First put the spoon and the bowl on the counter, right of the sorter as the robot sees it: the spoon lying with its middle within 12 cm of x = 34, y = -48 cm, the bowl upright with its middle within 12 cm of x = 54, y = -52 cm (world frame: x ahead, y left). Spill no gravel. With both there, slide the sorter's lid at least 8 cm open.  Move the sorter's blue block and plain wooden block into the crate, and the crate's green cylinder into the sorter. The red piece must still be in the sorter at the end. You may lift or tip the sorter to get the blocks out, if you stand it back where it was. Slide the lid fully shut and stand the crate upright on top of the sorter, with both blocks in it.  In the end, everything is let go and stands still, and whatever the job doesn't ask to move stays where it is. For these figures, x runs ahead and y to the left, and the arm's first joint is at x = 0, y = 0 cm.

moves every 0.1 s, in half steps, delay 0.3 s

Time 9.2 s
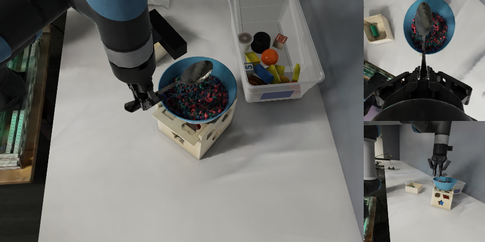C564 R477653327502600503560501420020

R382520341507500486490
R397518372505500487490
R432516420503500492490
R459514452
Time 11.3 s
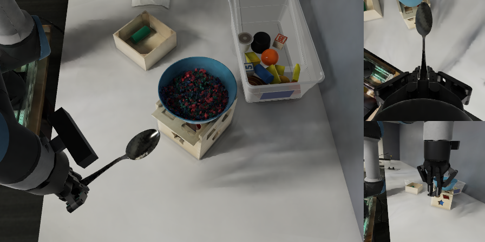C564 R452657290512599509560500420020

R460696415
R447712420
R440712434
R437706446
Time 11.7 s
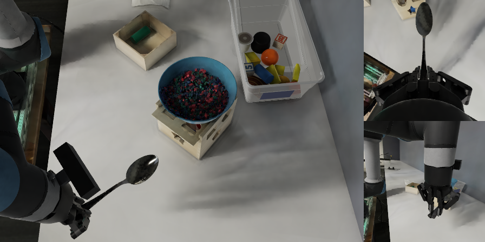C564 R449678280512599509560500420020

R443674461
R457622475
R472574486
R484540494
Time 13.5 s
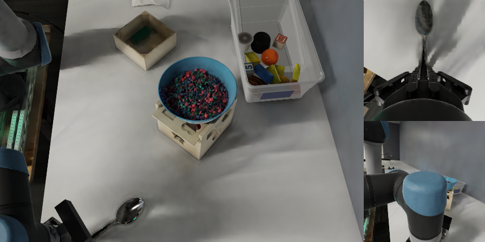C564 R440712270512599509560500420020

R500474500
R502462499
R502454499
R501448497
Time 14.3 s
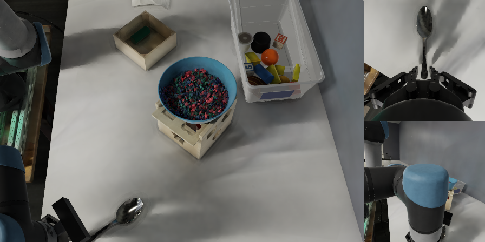C564 R439706271512599510560501420034

R501444497
R501444497
R501444497
R501446497
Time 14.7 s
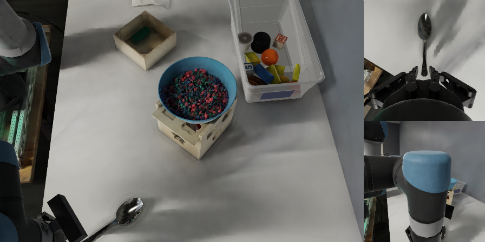C564 R439700271512599510560501420034

R501446497
R501446497
R501444497
R501456497
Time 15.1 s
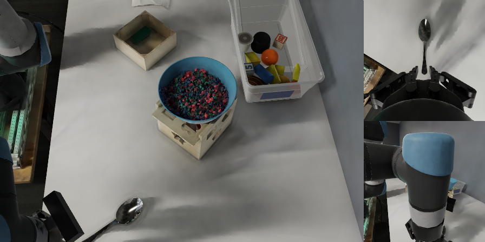C564 R439695271512599510560501420034

R501468497
R501478497
R501486497
R501490497
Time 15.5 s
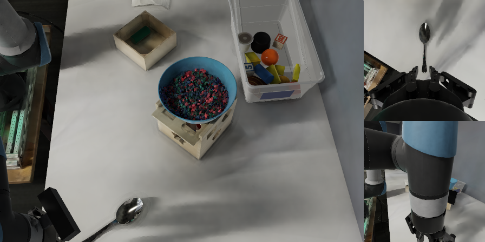C564 R439690271512599510560501420034

R501496497
hold
hold
hold
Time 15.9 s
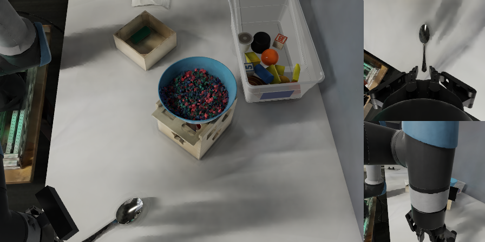C564 R439688271512599509560500420034

R509500507
R534488525497500503500
R569472556492502508500
R610450593486502512500
R649426635478502516500
R678404679469504515500
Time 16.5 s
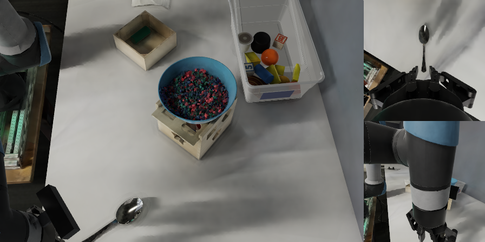C564 R442687272512599508560500420034

R645418652474502511500
R652404684469504509500
R654390715464504502500
R621410677472504501500
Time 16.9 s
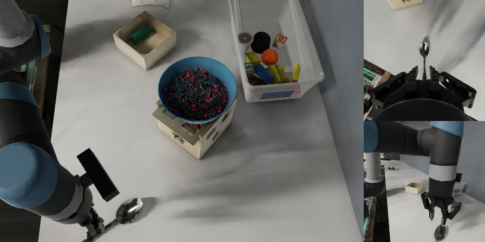C564 R460678288505600499559496419034

R626394714467506494500
R586420661475504493500
R591404698471506488500
R586388728468506481500
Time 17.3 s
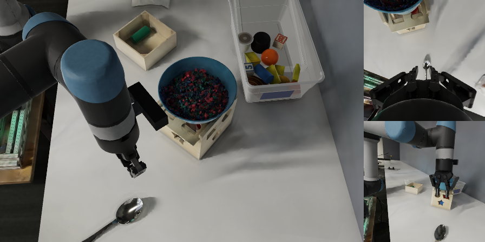C564 R476666310503599486558487419034

R566408689473506483500
R558396712474506478500
R544394716476506473500
R533394716480504472500
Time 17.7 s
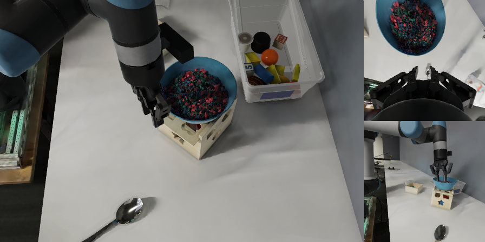C564 R487655334508596474555474421034

R524402698481504471500
R512424655486502478500
R506448604491502484500
R501470560496502491500
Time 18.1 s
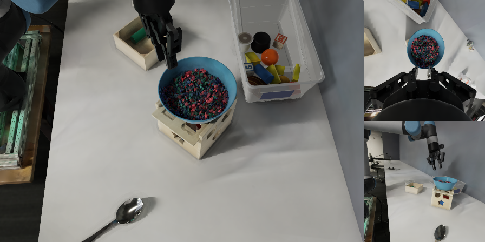C564 R493643359517592464550461423034

R500484532
R500492515
R500498506
hold
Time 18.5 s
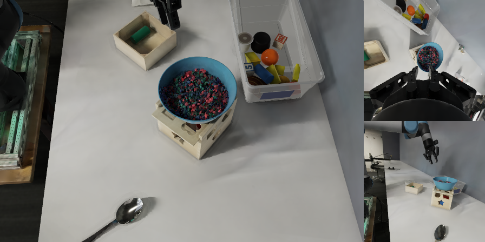C564 R493637371523589461546455424034

hold
hold
hold
R507520495
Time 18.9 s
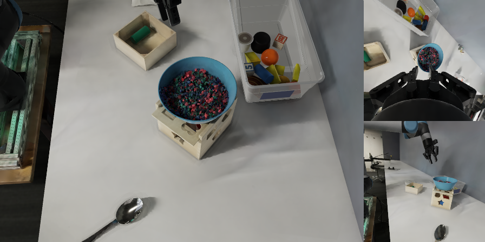C564 R493636372523589461546455423034

R519572483
R529638471
R533698458
R525722455
R514700462
R506646472
R499594483
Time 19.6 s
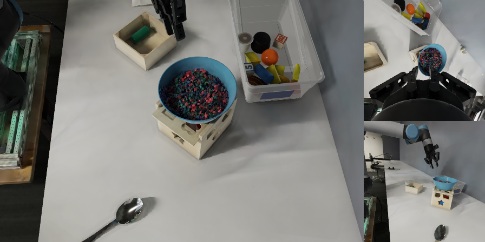C564 R497652369523589461546455423034

R498554490
R498530494
R498518496
R498512496
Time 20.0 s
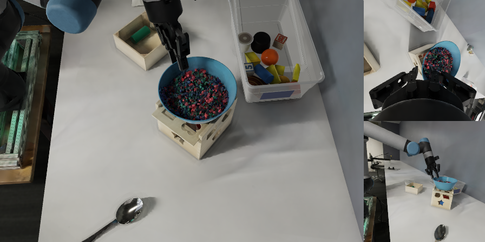C564 R498668366523589461546454423034

R498510496
R499506498
hold
hold
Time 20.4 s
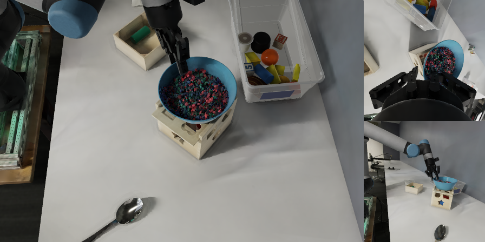C564 R498670365523589461546455423034

hold
hold
R500496500500500500466
R500496500500500500466
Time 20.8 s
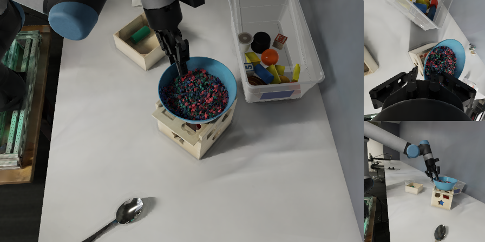C564 R498671365523589461546455423034

R500496500499500498466
R500496500
R500496500499500498482
hold
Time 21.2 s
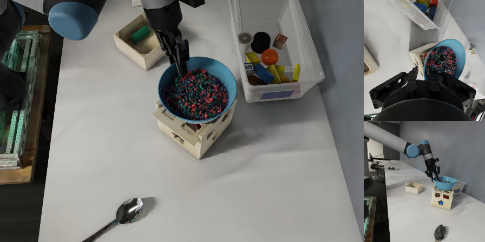C564 R497671365523589461546455423019

R500496500
hold
R500486500
R500476500
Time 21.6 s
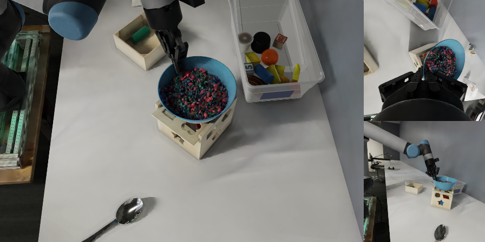C564 R498670365523589461546455423004

R500466500
R502458499
R502452499
R502450499
R502460499
R502472499
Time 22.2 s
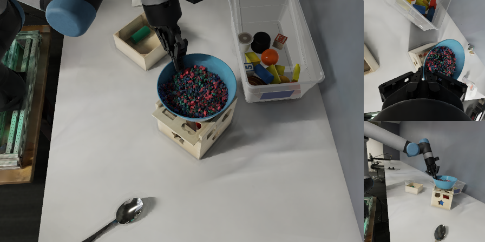C564 R497667365523589461546455423004

R502482499
R502488499
R502492499
R502492499
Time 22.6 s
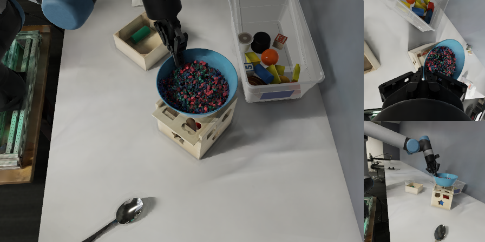C564 R497663365523589461546455423004

R502494499
R502496499
hold
hold
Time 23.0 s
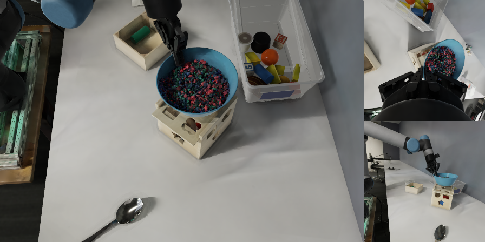C564 R497662365523589461546455423004

hold
hold
hold
R504502483
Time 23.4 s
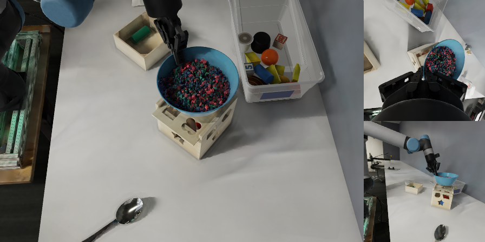C564 R498662365523589461546454424004

R512504434
R520508362503500501496
R523512278
R514516204
R509514250
R488514221
R487512296
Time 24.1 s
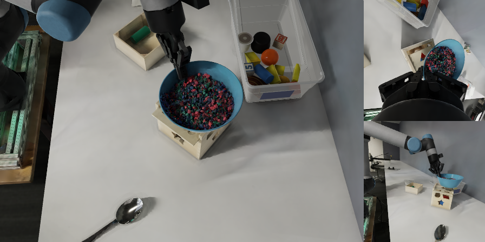C564 R500662347523589462546455423004

R471512274
R459512277497500499496
R459512303
R465510354
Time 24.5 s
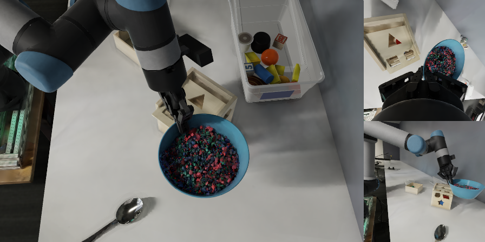C564 R499663317523590462546456423004

R477508408
R488506451
R494504476
R499504487
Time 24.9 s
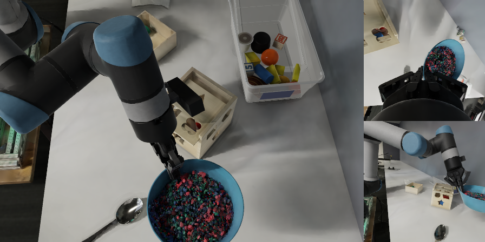C564 R495664296523589461546455424004

R500504494
hold
hold
R502500504
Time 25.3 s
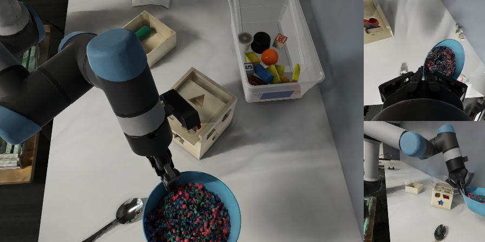C564 R494665293523589461546454424004

R502500504
R502500504
R502500504
hold
R502522495
R506580478
R507652460
R503716449
R495742450
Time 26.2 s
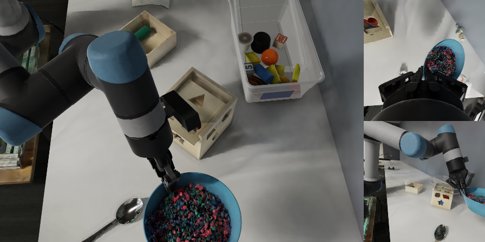C564 R494666292523589461546454424004

R488716460
R486656476
R488598486
R491554493
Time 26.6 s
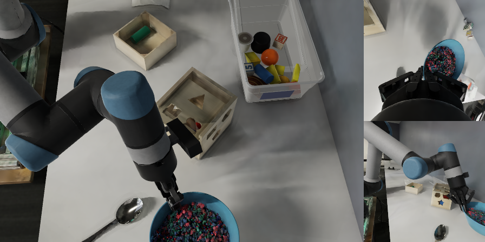C564 R495690287523589461545454424004

R492528497
R495516498
R495508498
R496506500
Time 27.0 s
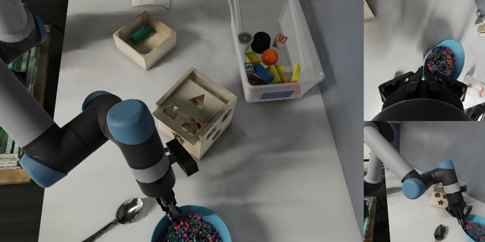C564 R494702285523589461545454424004

R497502499
hold
hold
hold
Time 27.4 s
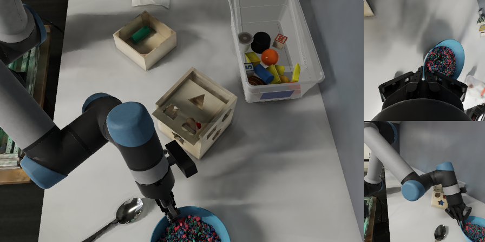C564 R494703285523589461546454424004

R500498500500500500540
R500498500500500500540
R500498500500500500540
R501496502500500500540
R498488505500500500540
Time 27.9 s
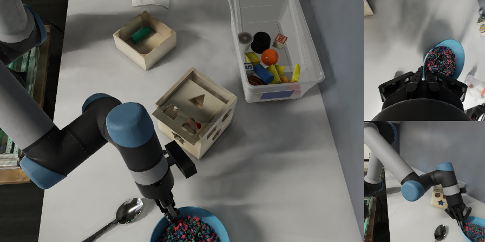C564 R493703285523589461546454424004

R496478510500500500540
R493468514500500500540
R492462516500500500540
R491460519500500500527
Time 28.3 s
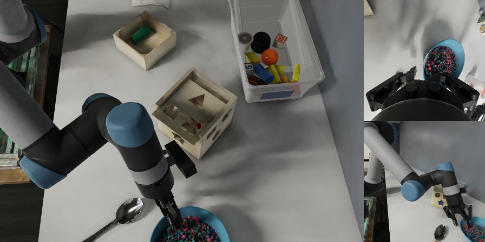C564 R493702285523589461546455424044

R491460519500500500513
R491460519
R492460516
R493458514
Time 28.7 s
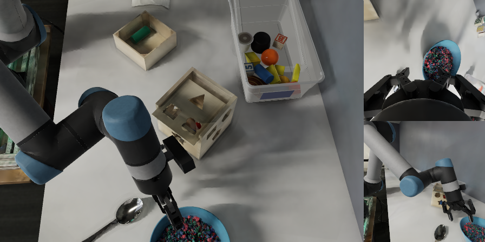C564 R492698286523589461546454424084

R496458510
R497456508
R500454506
R500452504
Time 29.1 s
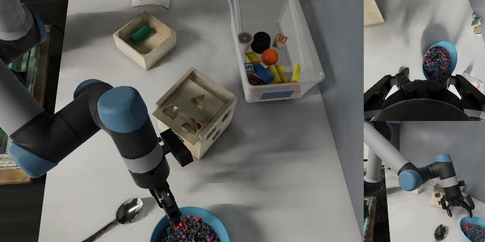C564 R491693288523589461546454424085

R502452504
R502452504
R501452502
R501452502
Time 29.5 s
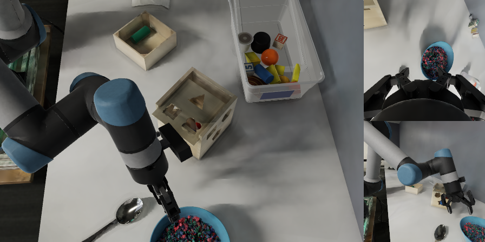C564 R491688288523589461546455423085

R503452501
R503462501
R503472501
R501482502
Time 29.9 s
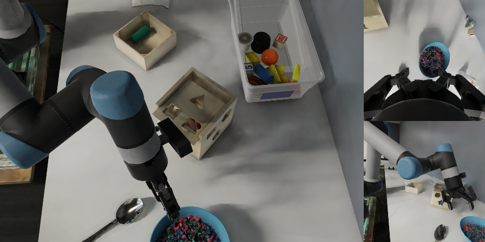C564 R491682288523589461546455423085

R502490504
R502494504
hold
hold
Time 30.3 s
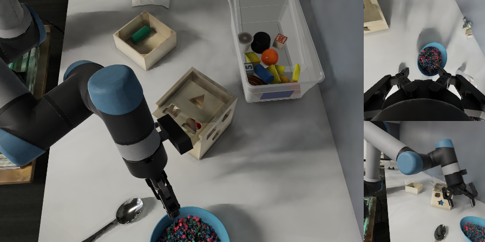C564 R491679288523589461546455424085

hold
hold
R499504498
R499504498
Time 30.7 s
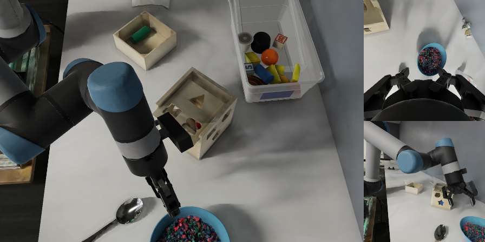C564 R491678289524589461545454424085

R499504498
R499504498
R500504500
R502504504501496502500
R509504511502490506500
R522502526502478510500
R537500543502466516500
R552496563503450523500
R566494581503436527500
R576490600502422532500
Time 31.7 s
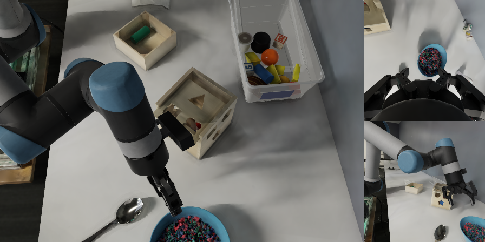C564 R493679290523590462551456426085

R581488618501410534500
R586486635502400536500
R586482650503392538500
R585480662505386539500
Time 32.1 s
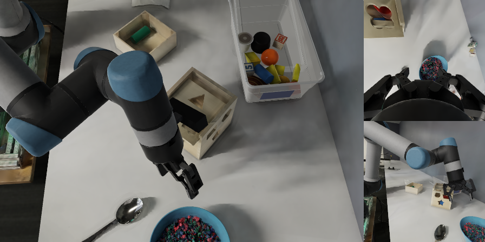C564 R500678300522593469573464443085

R578476671505382539500
R572474678506380536500
R562472680508380534500
R554472681507382532500
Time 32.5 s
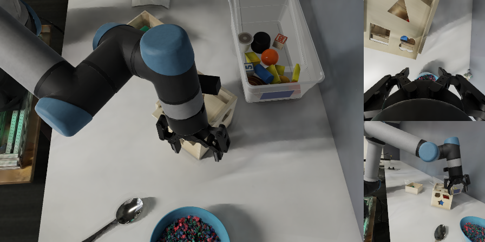C564 R511676318518596480596478481085

R543470677508386529500
R533470668509392527500
R526472656510402524500
R517474640509412522500
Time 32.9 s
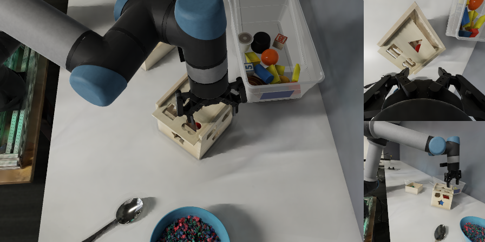C564 R518673339511599490595492529085

R512476623510424518500
R507480599508438514500
R505484574506456508500
R502490547504472505500
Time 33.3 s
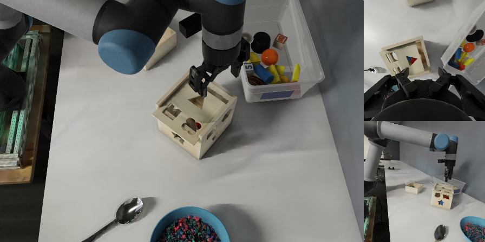C564 R521670357504600497577499564085

R503494527502484504500
R502496514501492502500
R501496508
R502498506
